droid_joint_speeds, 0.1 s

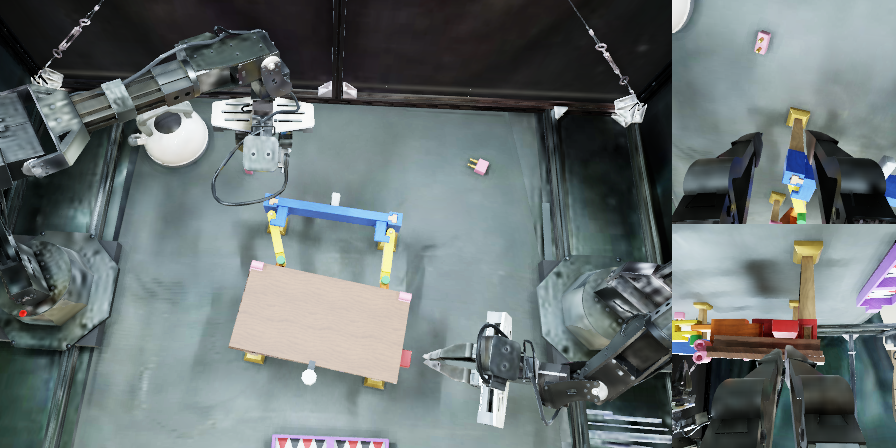R joints 46 -19 63 -90 46 126, -102 -161 138, 14 86 -50, -99 15 0, 0. L joints 34 21 -10 -6 89 118, 222 113 150, -17 9 -98, 9 -99 -11, 35. Camera -184 -12 924, 35 0 -94, 4 -100 1

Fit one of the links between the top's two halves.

[0.00, 0.00, 0.00, 0.00, 0.00, 0.00, 1.00, 0.37, 0.20, -0.12, 0.00, 0.20, 0.72, 0.44]
